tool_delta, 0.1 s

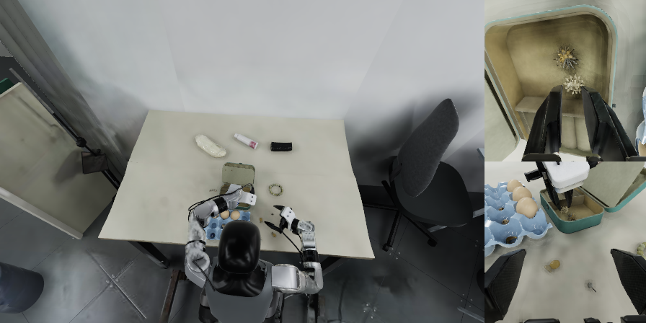R 145 1046 425, -81 31 50, 53 0 85, 82. L -4 1090 515, 10 97 24, -23 25 -94, 18. Camera 1119, 1 83 56, 100 -1 0

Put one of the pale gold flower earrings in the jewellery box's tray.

R500500500 L500499499500500500496
